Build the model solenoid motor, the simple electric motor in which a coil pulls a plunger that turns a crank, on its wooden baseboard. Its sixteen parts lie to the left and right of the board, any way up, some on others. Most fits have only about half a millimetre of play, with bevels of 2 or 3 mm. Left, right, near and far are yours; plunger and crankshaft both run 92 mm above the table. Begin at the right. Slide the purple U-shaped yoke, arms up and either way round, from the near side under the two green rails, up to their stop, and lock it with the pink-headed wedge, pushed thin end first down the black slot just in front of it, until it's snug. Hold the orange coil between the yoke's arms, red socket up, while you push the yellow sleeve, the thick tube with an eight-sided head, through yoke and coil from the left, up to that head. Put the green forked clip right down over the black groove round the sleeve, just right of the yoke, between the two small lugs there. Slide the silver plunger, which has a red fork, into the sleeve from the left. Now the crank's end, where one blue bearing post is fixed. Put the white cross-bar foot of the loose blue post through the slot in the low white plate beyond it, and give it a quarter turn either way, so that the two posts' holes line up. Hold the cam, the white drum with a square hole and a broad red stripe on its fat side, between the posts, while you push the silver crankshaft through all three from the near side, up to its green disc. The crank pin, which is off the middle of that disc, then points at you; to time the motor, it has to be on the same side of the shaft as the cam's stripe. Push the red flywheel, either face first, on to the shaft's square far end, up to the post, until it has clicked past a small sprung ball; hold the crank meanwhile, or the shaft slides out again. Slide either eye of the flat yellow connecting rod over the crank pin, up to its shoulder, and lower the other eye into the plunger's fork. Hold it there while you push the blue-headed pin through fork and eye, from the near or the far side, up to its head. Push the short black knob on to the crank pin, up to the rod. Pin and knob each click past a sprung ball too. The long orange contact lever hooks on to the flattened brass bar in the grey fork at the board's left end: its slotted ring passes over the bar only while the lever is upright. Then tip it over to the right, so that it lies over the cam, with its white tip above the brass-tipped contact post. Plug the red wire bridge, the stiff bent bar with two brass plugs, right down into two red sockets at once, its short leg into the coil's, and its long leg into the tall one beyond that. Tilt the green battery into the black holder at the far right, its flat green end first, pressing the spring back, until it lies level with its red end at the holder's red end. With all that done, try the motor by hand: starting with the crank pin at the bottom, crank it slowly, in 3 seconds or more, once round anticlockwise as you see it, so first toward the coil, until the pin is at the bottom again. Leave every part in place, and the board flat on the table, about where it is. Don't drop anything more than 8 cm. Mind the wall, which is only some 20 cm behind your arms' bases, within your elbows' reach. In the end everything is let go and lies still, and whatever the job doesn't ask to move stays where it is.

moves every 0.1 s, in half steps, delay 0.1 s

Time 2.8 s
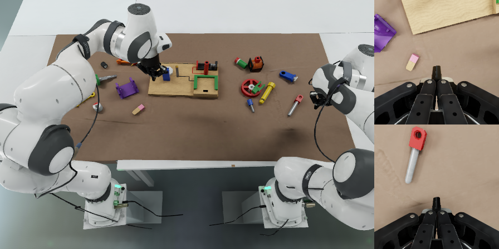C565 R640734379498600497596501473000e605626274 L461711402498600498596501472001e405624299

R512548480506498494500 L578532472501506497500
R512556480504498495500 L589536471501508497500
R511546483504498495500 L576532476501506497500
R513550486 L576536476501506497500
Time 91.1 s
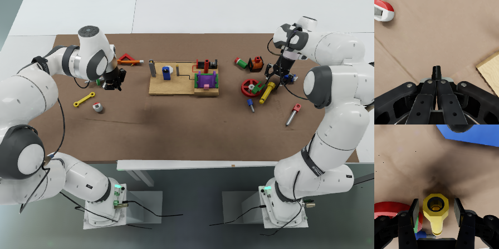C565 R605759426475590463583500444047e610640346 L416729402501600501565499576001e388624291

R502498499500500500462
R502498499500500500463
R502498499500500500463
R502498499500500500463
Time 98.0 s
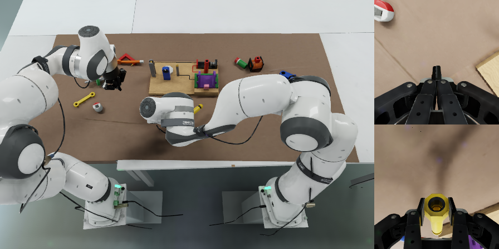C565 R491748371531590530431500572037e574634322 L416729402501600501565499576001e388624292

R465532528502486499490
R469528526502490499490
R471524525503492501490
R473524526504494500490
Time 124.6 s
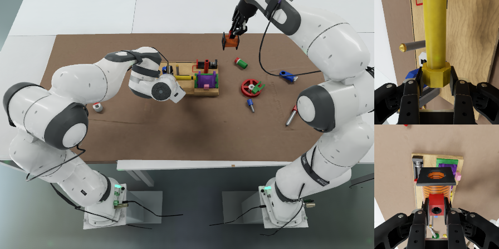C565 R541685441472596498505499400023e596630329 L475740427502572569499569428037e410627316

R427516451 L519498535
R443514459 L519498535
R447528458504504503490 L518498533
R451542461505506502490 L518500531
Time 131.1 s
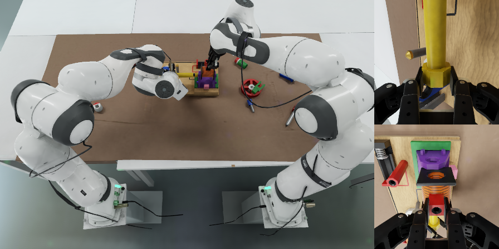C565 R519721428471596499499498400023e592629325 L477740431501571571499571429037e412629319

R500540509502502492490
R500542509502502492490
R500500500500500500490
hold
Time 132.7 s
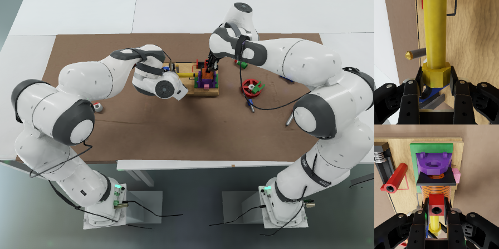C565 R519727428471596499498499400024e592630326 L477740431501571571499571429037e413629320

R501528506502500492490
R503520505502500492490
R503514505502500492490
R503514505502500492490
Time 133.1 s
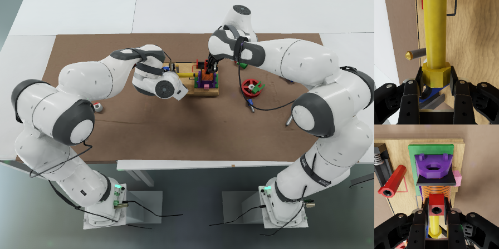C565 R519729428472596499498498400023e591631327 L478740431501571571499571429037e413629320

R503514505502500492490
R503512505503500494490
R503510505502502495490
R503508505
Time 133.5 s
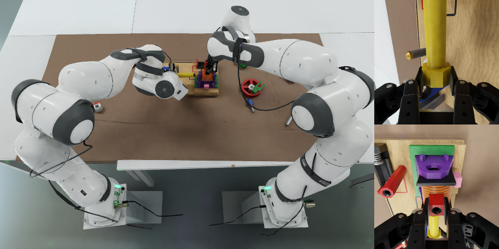C565 R519730428474596500499500400023e591631328 L478740431501571571499571429037e413629320

R505504504
R505500504
R504496503
R504496503
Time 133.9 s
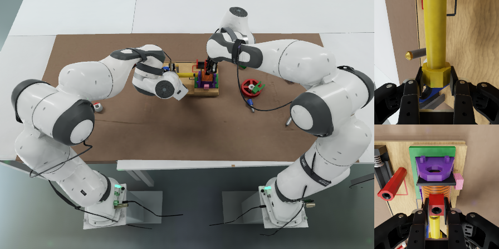C565 R519731428475597500498500400023e590631328 L478740431501571571499571429037e413629320

R504496503
R504496503
R504496503
R504496503
R503496501
R503496501
R496496500
R490498499
R486498499
R485500497
R486502496
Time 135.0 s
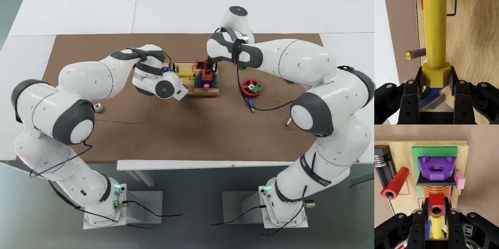C565 R519730429475597501498501400023e590631328 L478740431501571571499571429037e413629320

R493502495
R497504495
R501504493
R501504493
R499504494
R499504494
R499504494
R499504494
R499504494
R499504494
R499504494
R499504494
R499502494
R500502496
R493502495
R486500496
R485500497
R486498499
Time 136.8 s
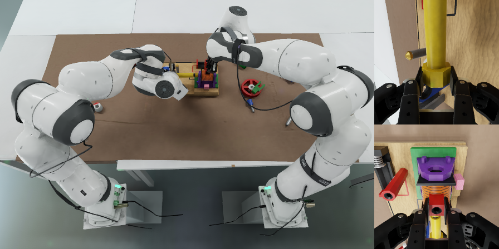C565 R519731429476597500498500400023e590631328 L478740431501571571499571429037e413629320

R485496502
R492496502
R497494502
R501494502
R501494502
R501494502
R501494502
R501494502
R501494502
R501496502
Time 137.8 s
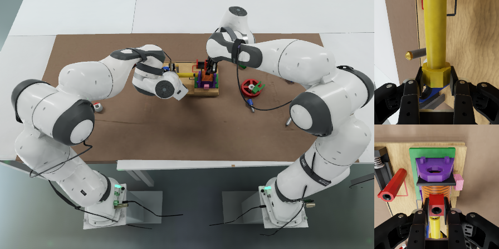C565 R519731429476597500498499400023e590631329 L478740431501571571499571429037e413629320

R501496502
R501496502
R500496500
R500496500
R500496500
R500496500
R500496500
hold
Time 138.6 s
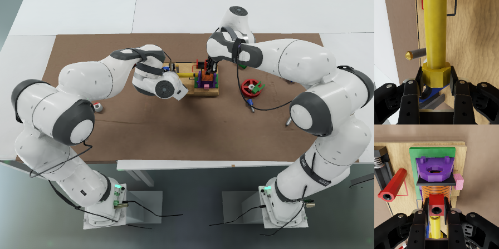C565 R519731429475597500498499400023e590631329 L478740431501571571499571429037e413629320

hold
hold
L504498500
L509498500
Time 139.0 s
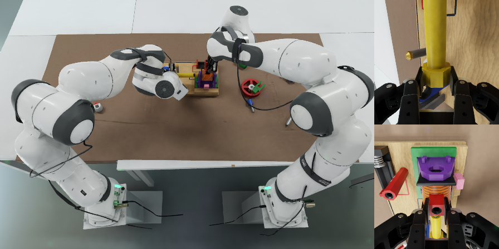C565 R519730429475597500498500400023e590631328 L478740431501571571499571429037e413629320

L513498499
L515500498
L512500500
L507502501
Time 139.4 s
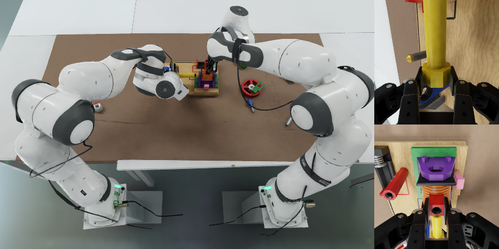C565 R519730429475597501498500400023e591631328 L479740431502571571499571429037e413629320

L504502503
L502502503
L502502503
L502502503
L504502503
L504502503
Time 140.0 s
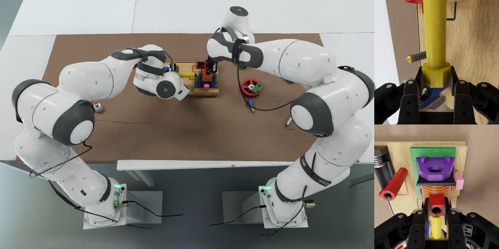C565 R519731429475597500498500400023e591631328 L479740431502571571500571429037e413629320

L504502503
L503502501
hold
hold
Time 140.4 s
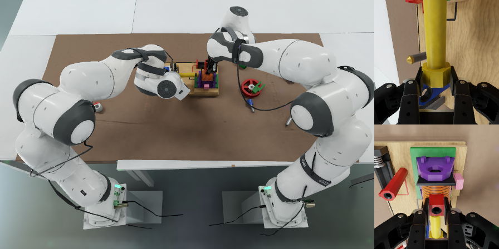C565 R519731429475597500498500400023e591631328 L480740431501571571500571429037e413629320

hold
L503502501
L506504503500502500490
L510504506
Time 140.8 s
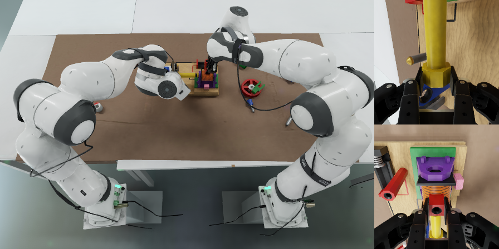C565 R519731429475597500498500400023e591631328 L480740431501571571499571429037e413629320

L513504507
L516504505
L520502503
L523500503502502499490
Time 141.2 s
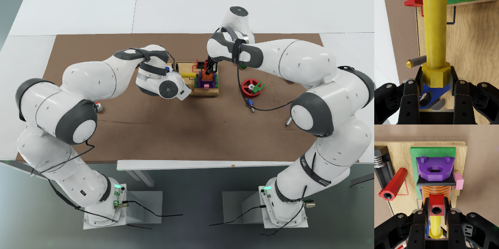C565 R519731429475597500498500400023e591631328 L481741431502571571499571429037e414630321

L523500503506502499490
L522500502508502498490
L526498502511502499490
L531500501512502498490
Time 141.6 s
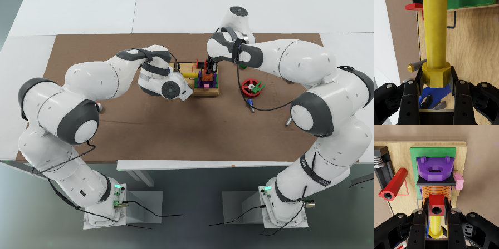C565 R519731429475597500498500400023e591631328 L483741432501570571498571430037e415630321

L532500500511502496490
R500500500500500500514 L538500499506502494490
L543500499501504493490
L541500500499504494490
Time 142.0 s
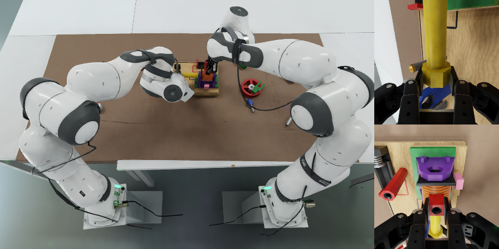C565 R519731429475597500498500400027e591631328 L484741432500568574498574432037e416630321

R498500501500500500495 L541500500492504493490
R497500499500500500489 L537502497485502494490
R497502499500500500490 L531500499486504496490
L528500501486504496490
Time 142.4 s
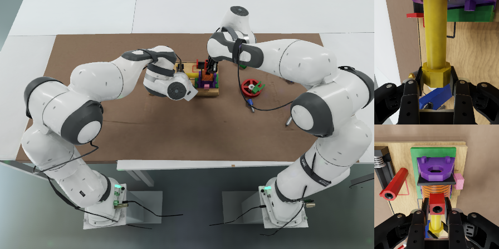C565 R519730429475597500498500400026e591631328 L488741431500570571498571430037e418631322

L528502501486504496490
L523502501488502495490
L524502502494504494490
L524502502499504494490
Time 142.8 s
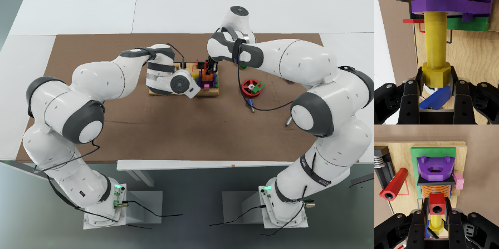C565 R519730429475597500498500400026e591631328 L491741431500575567498566425037e418632322

L523502503
L524502502504502495490
L527502503511502496490
L523502503511502496490
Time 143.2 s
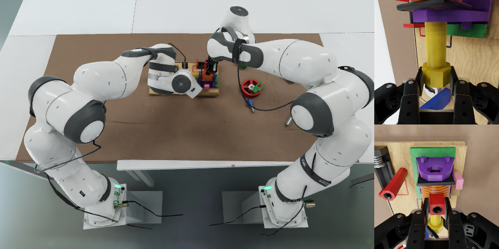C565 R519731429475597500498500400026e591631328 L493741431501574567498567426037e419632323

L524502502516500496490
L524502502519500496490
L523502503516500496490
L524502502511502496490
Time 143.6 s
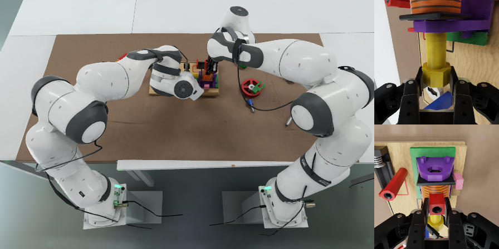C565 R519731429475597500498500400026e591631328 L495740431501570571498571430037e420632323

L524502502509502495490
L524502502507502496490
L526502502503502496490
L528502501498502497490
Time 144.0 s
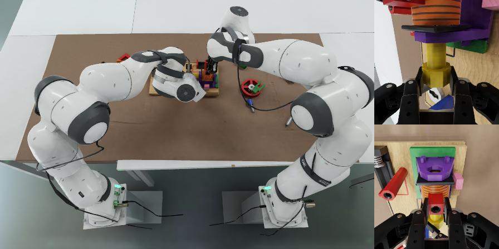C565 R519731429475597500498500400026e591631328 L498740431502568573498573432037e422633323

L528502501495502496490
L528502501491502496490
L528502501486502496490
L528502501484502495490
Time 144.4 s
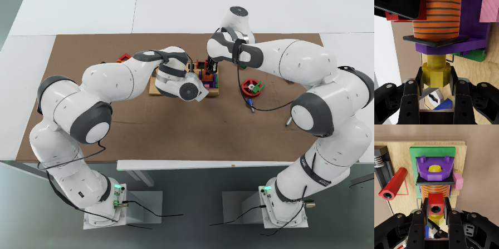C565 R519731428475597500498500400026e591631328 L500740431502570571498571430037e423634324

L528502501486504496490
L528502501490504494490
L528502501492504493490
L528502501497504495490
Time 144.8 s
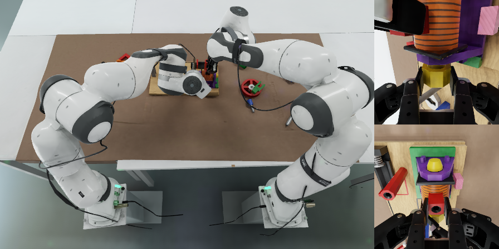C565 R519731429475597500498500400026e591631328 L503741431502574567498567426037e424634325

L530500500502504495490
L525500500504504495490
L526500502511502496490
L528500501516502496490
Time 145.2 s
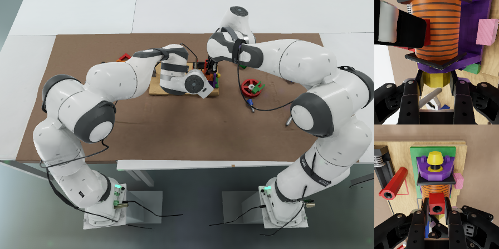C565 R519731429475597500498500400026e591631328 L506741431503575567498567425037e425635326

L528500501516502496490
R500500500 L500500500500500500490
L500500500500500500490
hold
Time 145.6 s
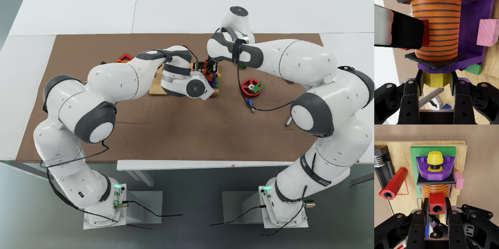C565 R519731429475597500498500400026e591631328 L505740431501572570498570428037e425635325

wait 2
L502498503503500498490
L504498507504500495490
L509494504509502495490
L514492501515502494490
L518492499517502493490
